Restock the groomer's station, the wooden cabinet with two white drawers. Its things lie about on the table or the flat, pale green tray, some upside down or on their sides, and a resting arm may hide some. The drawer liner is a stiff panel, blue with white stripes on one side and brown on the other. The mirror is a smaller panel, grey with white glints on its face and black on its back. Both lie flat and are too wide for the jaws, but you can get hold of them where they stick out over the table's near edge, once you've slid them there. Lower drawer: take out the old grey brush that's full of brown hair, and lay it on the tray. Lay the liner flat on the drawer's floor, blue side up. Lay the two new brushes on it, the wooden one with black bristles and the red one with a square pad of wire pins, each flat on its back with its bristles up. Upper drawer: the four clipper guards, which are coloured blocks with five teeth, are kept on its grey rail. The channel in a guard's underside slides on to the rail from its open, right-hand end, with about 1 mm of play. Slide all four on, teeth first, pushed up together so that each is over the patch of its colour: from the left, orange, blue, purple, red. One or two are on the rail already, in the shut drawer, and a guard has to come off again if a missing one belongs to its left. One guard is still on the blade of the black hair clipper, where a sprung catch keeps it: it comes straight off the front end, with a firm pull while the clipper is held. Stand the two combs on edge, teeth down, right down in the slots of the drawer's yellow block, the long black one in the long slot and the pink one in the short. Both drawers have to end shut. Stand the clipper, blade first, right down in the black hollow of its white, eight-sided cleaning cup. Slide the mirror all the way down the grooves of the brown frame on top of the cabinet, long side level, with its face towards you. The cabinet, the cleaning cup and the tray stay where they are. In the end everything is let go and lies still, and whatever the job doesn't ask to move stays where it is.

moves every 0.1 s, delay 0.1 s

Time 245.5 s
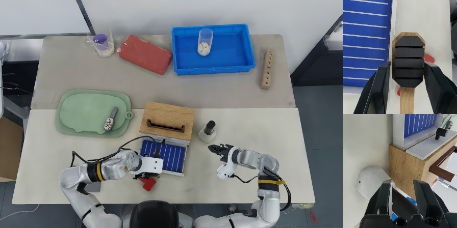C569 R532745308436567537432427513023e564708252 L480747287538592491485496401034e423704275

L525505515504521501490
L525505514505522501490
L517502511504514501490
L514502510504513501490
L514501509503513501490
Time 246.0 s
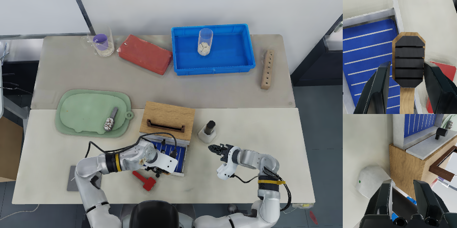C569 R533745308436567537432428513023e564708252 L489750291533593483458498409034e433704282

L517502510504514500490
L511499509503509500490
L509498508503508499490
Re500494500 L509498507503507500490
Re500494500 L511498506503508500490
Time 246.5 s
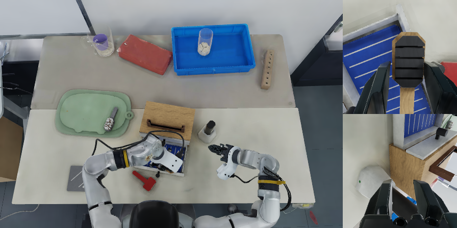C569 R533745308435567537433427513023e564708252 L494753293529594479444499417034e439705284

R500502500 L510498507503508500490
R499503499 L510498507503508499490
L511498507503508499490
L509497506502506499490
L506495504502503499490
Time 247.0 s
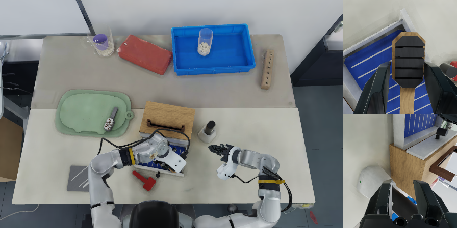C569 R533745308436567537433427514023e565707252 L497754294526594477436499424034e443706285

L504494504
L504494503
L504494503
L504494503
L503495502
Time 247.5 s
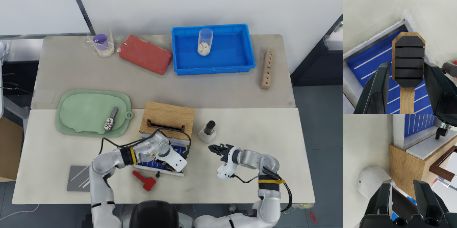C569 R533745308436567537433427513023e565706252 L497754295526594478434500424034e444706285

L503496501
L502497501
L501499501
L501499500
hold
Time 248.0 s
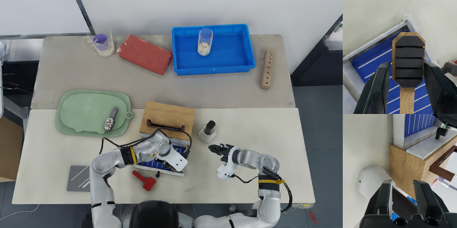C569 R533745308436567537432427513023e565706252 L498753295526594479434501425034e444705285

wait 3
L501504503
L502507506
L501514507501499500490
L499519505
L498516503
L498514501
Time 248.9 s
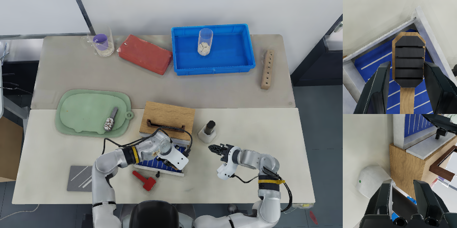C569 R533745308436567537432427513023e565706252 L499756297527594480435502424034e446707285

L497514500
L498515499
L498514499
L498511500
L498511499
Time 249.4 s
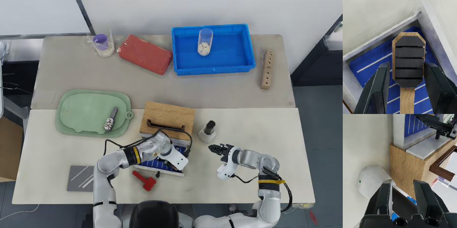C569 R533745308436567537432427513023e565706252 L499761298527594480435503424034e446710285

L498511499
L498512499
L498509499
L498506499
L497504498
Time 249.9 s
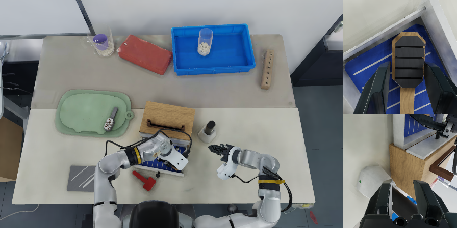C569 R533745308436567537432427513023e565706252 L499763298527594480435503424034e447711284

L497504498
L498504498
L497504498
L498503499
L499502499
L499502499
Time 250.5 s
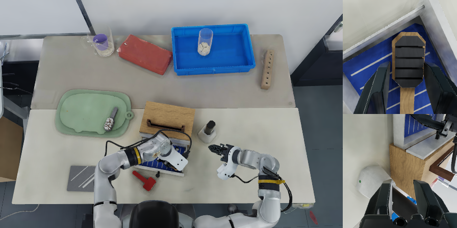C569 R533745308436567537432427513023e565706252 L499764298527594480435502424034e447711284

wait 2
L499499500500500500514
L498497500500500500512
L496486501499500501510
L496474502
L488462499501502500500
L481456493502505499500
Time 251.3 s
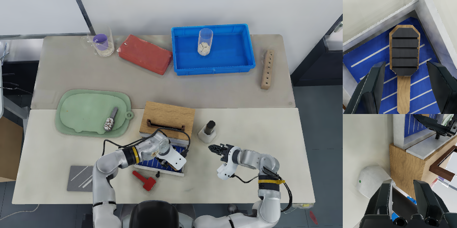C569 R533745308436567537432427513023e565706252 L496760298524595480435501424045e444709284

L474465483503505501500
L474475476504504502500
L476483474503502502500
L475492476505498504500
L475500479505495506500
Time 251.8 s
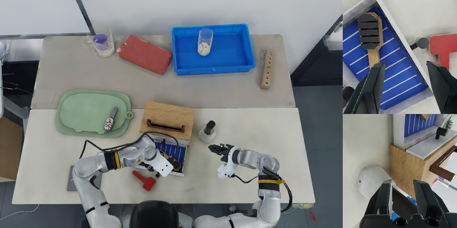C569 R533745308436567537432427513023e565706252 L483749291520597484432502427045e432700281

L475505481505494507500
L480510485504495507500
L485512488503496505500
L488513491502496504500
L489510494502496503500
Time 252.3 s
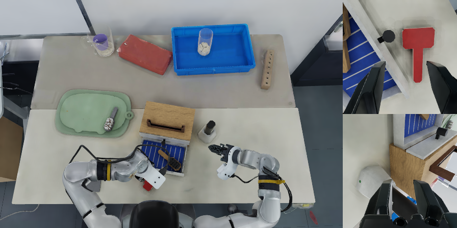C569 R533745308436567537432427513023e565706252 L475752284513599491436501423045e426698278

L492508497502497502500
L493507498502498502500
L494506498502498502500
L494506498502498502500
L494506498
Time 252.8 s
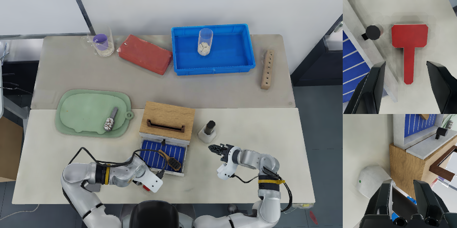C569 R533745308436567537432427513023e565706252 L472756281510599493439501420045e425700277

L494506498501498502500
L496503499
L498501500
hold
hold
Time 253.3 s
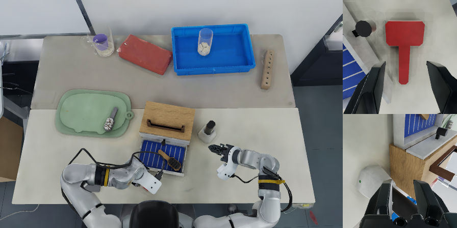C569 R533745308436567537432427513023e565706252 L470758281508600495441500419045e424700276

hold
L501508500502500503487
L502515499504500506487
L501518499504500507493
L498511501503499505500
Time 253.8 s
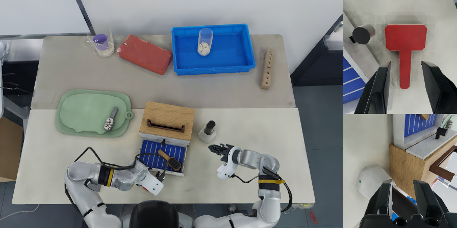C569 R533745308436567537432427513023e565706252 L471761280505600497440500420033e427702278

L498509502502499503500
L499509502
L500510501
L499509501
L500508501501500501500
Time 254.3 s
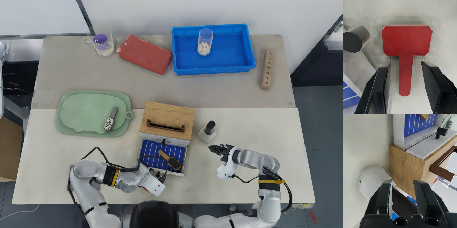C569 R533745308436567537432427513023e565706252 L471765280501600499441500419032e430705280

L500508500
L500507500
L499504501
L500502501
hold
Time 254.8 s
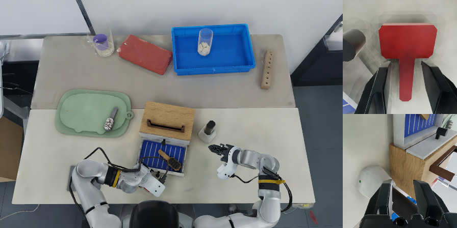C569 R533745308436567537432427513023e565706252 L471768280500600500441500420032e430706280

hold
hold
hold
R486495495504498504509 L500500500500500500468
R472490491508496507509 L500500500500500500468
R463484489511494509505 L500500499500500500482
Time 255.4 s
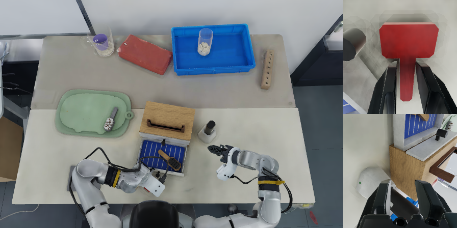C569 R531745306435566537433427512029e565706251 L471768281500600500441500419017e430707280

R458478491515493511500 L500499499500500500485
R459477490516494512500 L499498499500500500485
R466480492514495510500 L499498499500500500485
R468479492515495509500 L496491498
R467479491517495510500 L494483497
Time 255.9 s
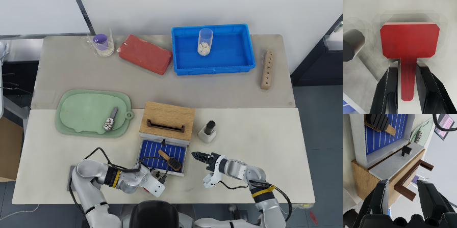C569 R515739301423548541444417493031e566704244 L470767280500600500440500420016e430706280

R473484492514496508500 L495483497
R472482491514496508500 L497482495497498497490
R470481489515495508500 L498480494494496495490
R472484488513496508500 L499481496495495495490
R470483488513496508500 L502483494493495493490
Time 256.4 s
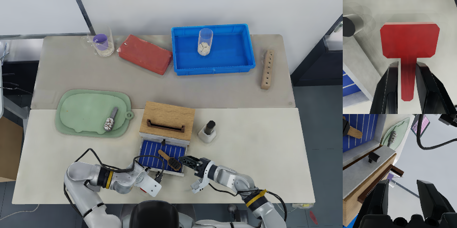C569 R502732297415530544456414473031e567706242 L468760279503600497444499417016e425702277

R468483487512496508500 L502485493492494491490
R468484485512496508500 L501485493491493490490
R480492489507498504500e497523501 L503484493490492488490
R492498494503499501500e498514499 L503481494488491487490
R498501498 L504480495487489485490
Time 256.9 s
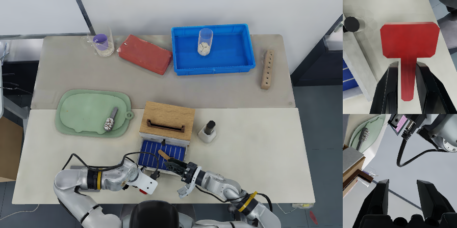C569 R491726293411513543467415459031e566714242 L468755276517598486452496412016e419701271

L505479497487489484490
L506479499486489484490
L507478501486490484490
L507479504486489484490
L507479507486489484490
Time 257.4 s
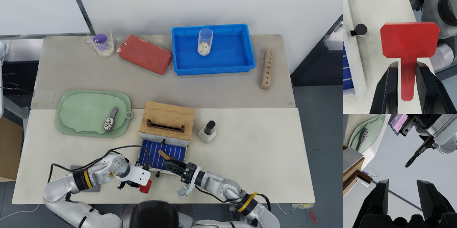C569 R491726293411514543467415458031e566716242 L468747276539587472465486407016e413700264

L508479510486489484490
L508479512487489484490
L508479515487488484490
L509479516486488484490
L510479518486488484490
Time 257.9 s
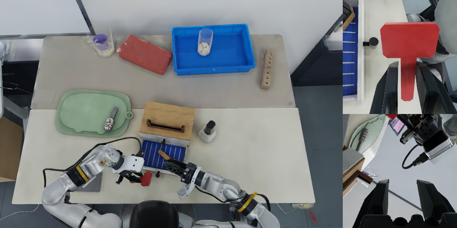C569 R490726293411514543467415458031e566716242 L470741280561570464476472407016e412702263

L510479519486488484490
L510479520486488484490
L510478520486489483490
L510478519486489483490
L509478519486488483490
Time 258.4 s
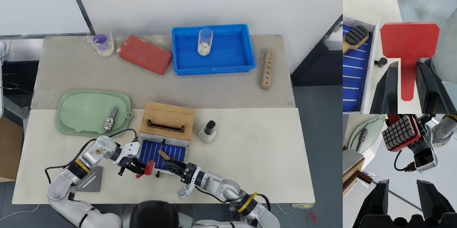C569 R490726293411514543467415458031e566716242 L473736287578550462484458411016e414705265

Re499506499 L509478517485488484490
Re499506498 L508477516485489483490
L508477515485490483490
R501500502 L507477514485490483490
R501500501 L506478513485490483490
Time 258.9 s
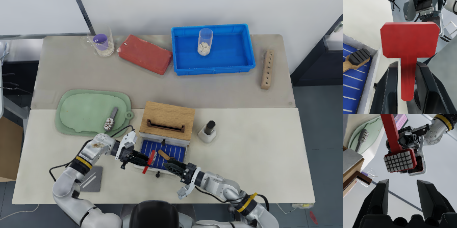C569 R490726292410513542467415458031e565717242 L477731294592522468487440421016e416710267

L506479513485490483490
L506480512485490483490
L505480511485491483490
L504482510485491483490
L504483510485492483490
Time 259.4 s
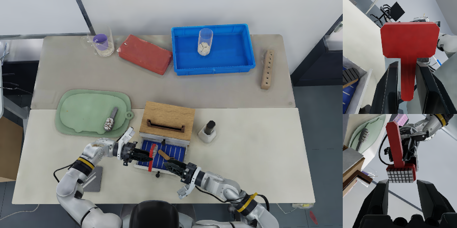C569 R491726292411514543467416458031e565717242 L479727298598496479483426435016e417714267

L502486508490494487490
L502486508490494487490
L502487509488493486490
Re499506499 L503488510485493484490e506524493
Re498506499 L503488512484492484490e508526492
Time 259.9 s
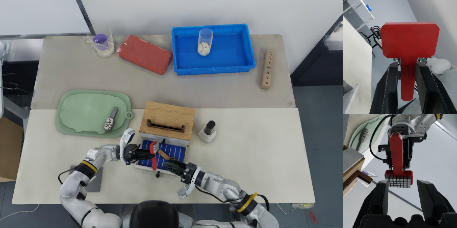C569 R491726292411514543467416458031e565717242 L481726300597476492475418449016e418720266

L500487510491495489490
L497487507497497494490
L497489504500499496490
L498490502501499496490
L499490502501499497490
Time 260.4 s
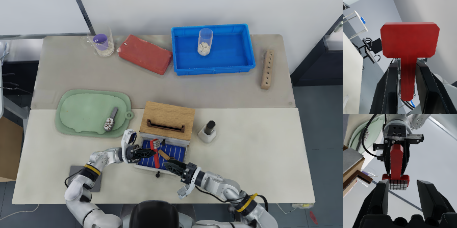C569 R491726292411514543467415458031e565719242 L482726302595467500471415457016e419726264

L499490502501499497490
L499493501
L499496501
L499497500
hold
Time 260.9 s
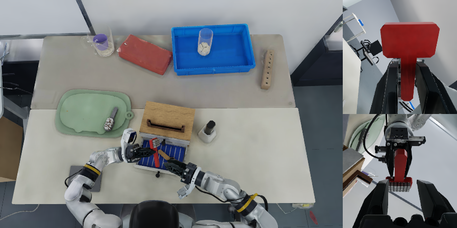C569 R491726292411514543467416458031e565719242 L482724302594465501469416457016e419725264

hold
hold
hold
R493500505500501501500
R487501509499502501500
R485502510
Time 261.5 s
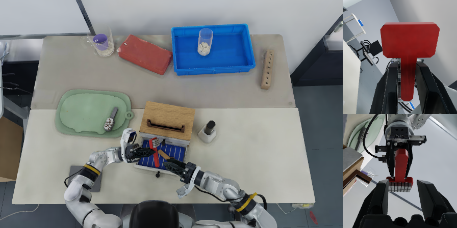C569 R489725293411512543468416457031e564720243 L482723302594465501469416456016e419725264

R491506506
R493505504
R492504504
R491502504
R492503504
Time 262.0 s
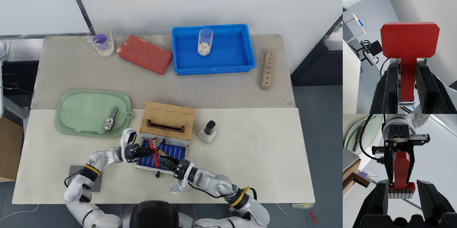C569 R485726296411513544468415459031e561725248 L482723302594465501469416456016e419725264

R493503504
R492502504
R493502503
R496502502
hold
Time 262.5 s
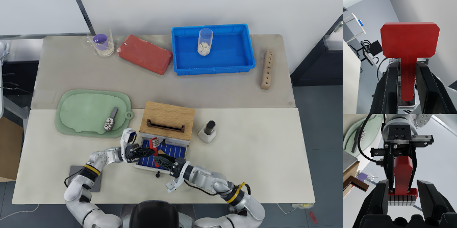C569 R482727298411513544467415460031e559727251 L482723302594465501469416456016e419725264

hold
hold
hold
hold
R499499499500500500469
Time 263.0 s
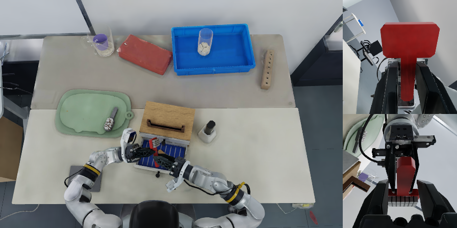C569 R482727298411514544467415460031e559727252 L482723302594465501469416456016e419725264

R500499499500500500469
R500499499500500500482
R500500500500500500485
R500500500500500500485
R500500500500500500485
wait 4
L498501500500501500514
L496502500500501500513
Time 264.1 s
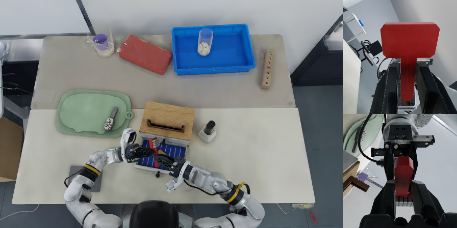C569 R481727298411513544467415459016e559727252 L481723302594465501469416456017e419725263

R500501500500501499490 L483507500500500500510
R499501500 L473515500500499503500e496503492
R497505501497503494490 L465519502502495506500e493503488
R495509502495505491490 L463519505505492508500
R495506500496503493490 L474512504505493508500
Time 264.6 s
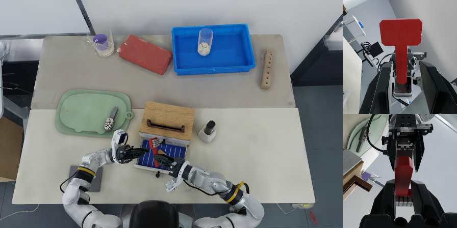C569 R481728299413518546462416461016e558727253 L471726302594465503470416455028e417726261

R495510499494504491490 L475512506506491509500
R494513500492505487490 L471513507507488511500
R491516499491506484490 L466516508510485514500
R491520498491506483490 L466515509511485515500
R491523498491506483490 L469514509512486516500
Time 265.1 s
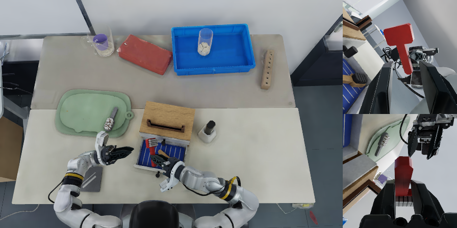C569 R479732299422538550444422472016e554728259 L458731305596477515490419442028e413723256

R492524498491506482490 L470513509512487516500
R492525498492506482490 L472513508513487517500
R493526499492507481490e472508519 L473513507514488517500e496500489
R493525500494507480490e470505518 L475513507514489517500e497501490
R494522502495506480490 L477512508515490517500
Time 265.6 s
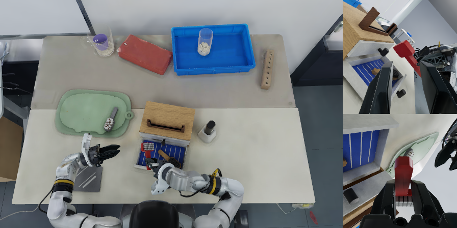C569 R474742297439562549424437486016e544730268 L446735307595492530517432429028e410721251

R495521504496507479490 L479511507514491518500
R495520504495507480490 L479512507514491519500
R496517506496508480490 L481511506514492519500
R498515507497508480490e474481519 L483510506515493519500
R499513508498509480490e477467522 L484509506514493519500
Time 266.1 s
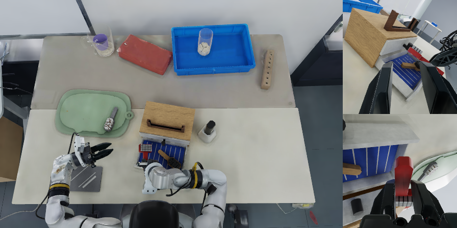C569 R472749298465579549408461497016e531728276 L438737309591506540538455419028e409720248

R500514507497509481490 L485508506514494519500
R502516505496510483490 L488507505513495519500
R503514505496510485490 L490505504512496517500
R504510505497509487490 L492504503510497514500
R504509505498508489490 L492503504509497513500
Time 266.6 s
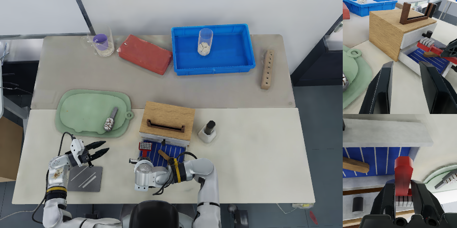C569 R471753301491586550401485508016e520716283 L434739311586518548551482416028e408719246

R504508505499508489490 L492503504508498513500
R503507506499508489490 L492503503508498514500
R503505505500507492490 L494504502506498511500
R503502504500504496490 L495503502503498507500
R501499503e497492501 L497503501501498503500
